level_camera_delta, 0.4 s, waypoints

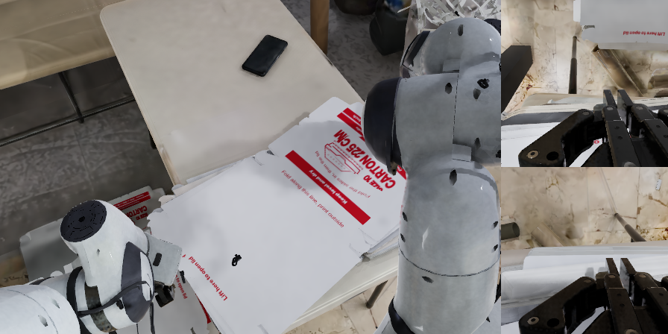R 461 922 689, -2 100 -1, 39 0 -92, 10. L -167 907 312, 18 98 8, -48 2 87, 10. Camera 1019, 0 84 55, 100 0 0

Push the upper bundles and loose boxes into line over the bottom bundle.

R501531505500500500499 L506555505500500500499
